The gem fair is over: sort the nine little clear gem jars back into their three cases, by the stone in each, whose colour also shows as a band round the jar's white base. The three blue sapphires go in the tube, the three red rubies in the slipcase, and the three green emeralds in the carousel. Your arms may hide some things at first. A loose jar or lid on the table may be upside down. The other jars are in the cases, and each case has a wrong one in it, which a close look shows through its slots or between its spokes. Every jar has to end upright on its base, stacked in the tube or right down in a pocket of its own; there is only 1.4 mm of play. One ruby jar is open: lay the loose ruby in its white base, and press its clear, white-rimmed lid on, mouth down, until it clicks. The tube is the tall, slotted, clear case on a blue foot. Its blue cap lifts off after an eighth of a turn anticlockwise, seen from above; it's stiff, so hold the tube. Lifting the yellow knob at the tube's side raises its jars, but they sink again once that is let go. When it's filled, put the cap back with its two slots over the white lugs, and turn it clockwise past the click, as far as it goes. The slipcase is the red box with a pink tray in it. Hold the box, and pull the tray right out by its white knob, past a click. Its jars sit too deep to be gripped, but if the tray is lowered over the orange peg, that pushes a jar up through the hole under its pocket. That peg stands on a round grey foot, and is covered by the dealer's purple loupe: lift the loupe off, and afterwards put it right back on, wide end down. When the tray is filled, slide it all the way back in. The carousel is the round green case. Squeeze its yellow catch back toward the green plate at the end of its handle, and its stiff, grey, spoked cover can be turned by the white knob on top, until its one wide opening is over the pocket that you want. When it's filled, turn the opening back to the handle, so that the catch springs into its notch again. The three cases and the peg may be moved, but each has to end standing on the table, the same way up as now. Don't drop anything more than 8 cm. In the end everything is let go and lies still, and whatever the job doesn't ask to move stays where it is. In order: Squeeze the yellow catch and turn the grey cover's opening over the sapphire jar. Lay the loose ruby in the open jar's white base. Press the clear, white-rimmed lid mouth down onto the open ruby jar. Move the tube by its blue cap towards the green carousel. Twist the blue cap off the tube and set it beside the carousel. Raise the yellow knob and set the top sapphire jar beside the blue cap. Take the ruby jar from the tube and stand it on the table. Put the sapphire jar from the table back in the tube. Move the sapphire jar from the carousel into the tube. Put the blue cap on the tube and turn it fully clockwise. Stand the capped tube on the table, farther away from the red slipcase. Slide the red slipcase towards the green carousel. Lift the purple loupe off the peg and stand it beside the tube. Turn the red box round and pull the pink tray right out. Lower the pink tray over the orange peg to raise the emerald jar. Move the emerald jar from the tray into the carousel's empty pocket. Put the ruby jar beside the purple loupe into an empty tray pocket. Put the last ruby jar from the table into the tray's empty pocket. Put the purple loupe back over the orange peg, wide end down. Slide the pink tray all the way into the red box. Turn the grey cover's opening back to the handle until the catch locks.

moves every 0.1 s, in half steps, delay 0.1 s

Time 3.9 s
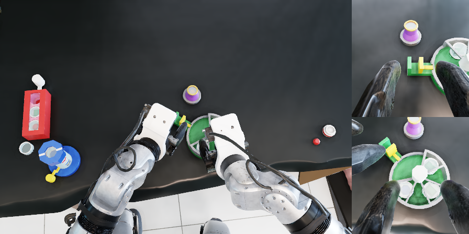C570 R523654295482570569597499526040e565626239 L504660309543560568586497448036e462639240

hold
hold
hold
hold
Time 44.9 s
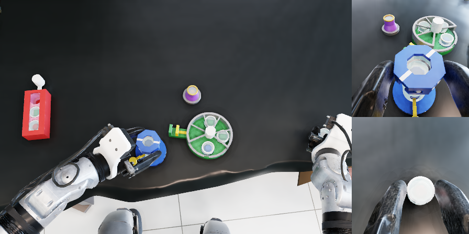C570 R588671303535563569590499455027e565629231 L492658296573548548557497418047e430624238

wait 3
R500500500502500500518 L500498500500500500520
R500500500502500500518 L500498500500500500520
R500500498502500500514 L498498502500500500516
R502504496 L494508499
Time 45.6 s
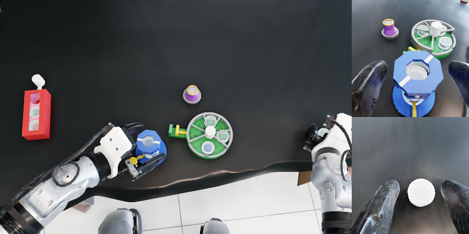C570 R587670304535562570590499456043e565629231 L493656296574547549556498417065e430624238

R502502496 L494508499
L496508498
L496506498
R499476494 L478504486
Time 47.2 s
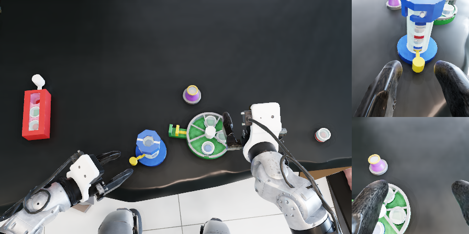C570 R532648305486550585599504514065e561631231 L478666286573546550557498418033e427622227

R358496454510454499500 L502504496
R355496451512454501500
R357498448512454501500
R355498447512454501500
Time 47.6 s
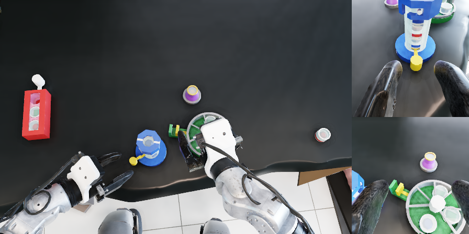C570 R509648297464545582592502539065e557634233 L478667286573547549557497418033e427622227

R355498445512452501500
R405500461508468499500
R457506479502484498500
R489504491
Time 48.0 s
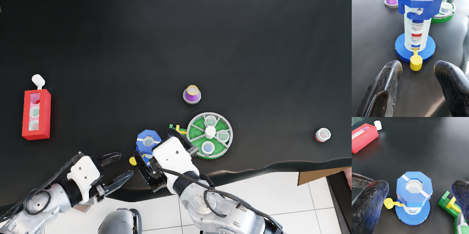C570 R492647290448540576582499557065e552636235 L478667286573547549557497418033e427622227

R494502497
R493502495
R493502495
R496502496
hold
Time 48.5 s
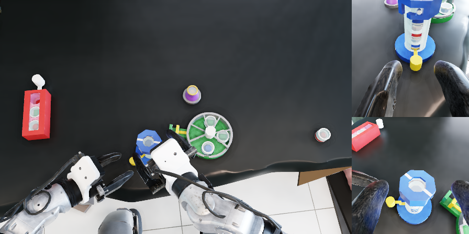C570 R491648290448540575582499557065e551636236 L478667286573547549557497418033e428622228

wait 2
R488514516500502500500 L511514509
R477526531 L524528517
R483530528 L524530519
R494530517 L516524512
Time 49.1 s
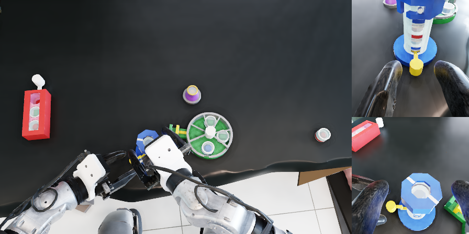C570 R489650293448541575582499557065e550636237 L481670288574546550557497418033e430624229

R499528506 L511518509
R496526504 L513514511
R498516502 L509508509
R498506502 L503502506
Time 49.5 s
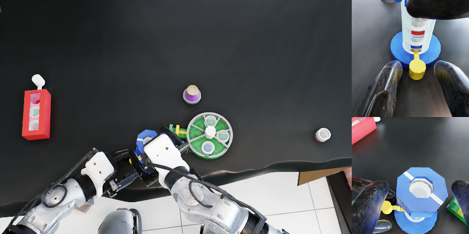C570 R488656294449541575582498557065e549637237 L483673289573547549557497418033e432627231

R500500500500502502460 L500498502502500500467
R500500500500502502460 L502496504504500500467
R500498500500502502460 L502498504504500500483
R500498500500500502460 L502498502502502500486
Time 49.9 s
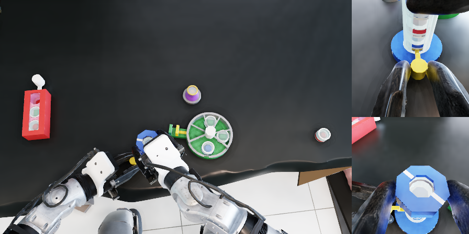C570 R488656294449541575582499557047e548637237 L483673289573547550557497418015e433627231

R500498500500500502460 L502498502502500500486
R500498500500500502460 L502498502500500500486
R500498500500484500490
R498498498500468500490
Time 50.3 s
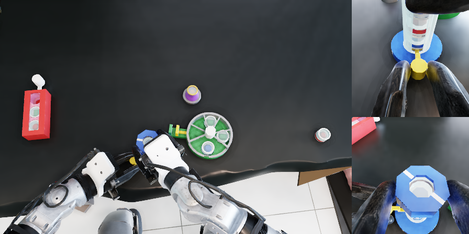C570 R488656294448541575582499558047e549636237 L483673289573546550557498418015e433628231

R494498497500450502490
R494498497498442502490
R491496495498434504490
R493498495498432504490
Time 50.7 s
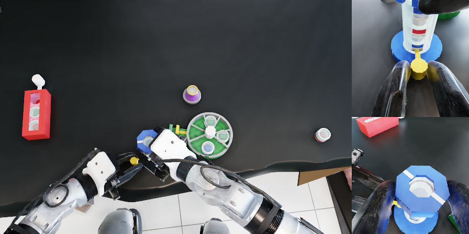C570 R488656294425541552556498583047e555631243 L483673289573547550557497418015e433628231

R495498495498432504490
R499498494498434502490
R502498496498442500490
R502498496500450500490
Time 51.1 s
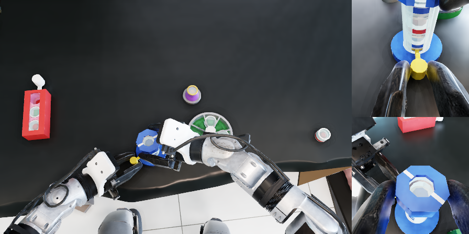C570 R489656294411540522524499597047e556626250 L483673290573547550557498418015e433628231

R502498498500480502490
R502498502500506502490
R500488500498512502490
R500482500498506500490
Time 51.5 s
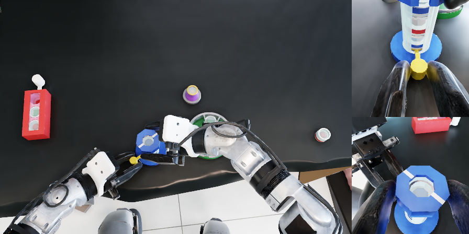C570 R489656294409539513514498599047e554625253 L483673290573547550557498418015e433627231

R498474500
R496466500
R496460502
R496458502
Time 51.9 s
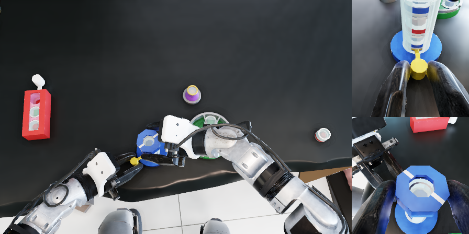C570 R489654293410541515515498599047e556624253 L483673289574547549556497417015e433627231

R496468502
R496478504
R501486510
R501486510
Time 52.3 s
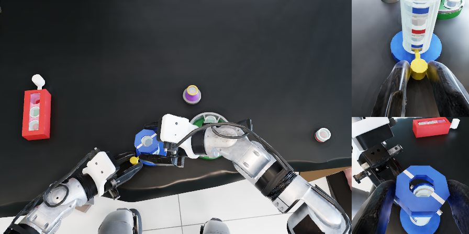C570 R488651292410541513514499599047e556623253 L483673290573547550557498418015e433628231

R501484510
R501486512
R501490508
R503494506
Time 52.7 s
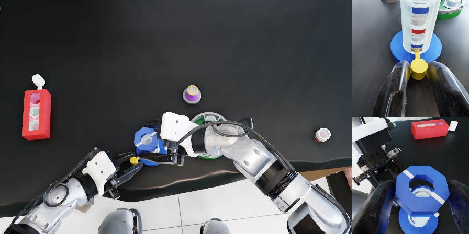C570 R488650293409540514514499599047e556623253 L483673290573547550557498418015e433628231

R502498504
hold
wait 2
R543486539500526502490
R586474577500552504490
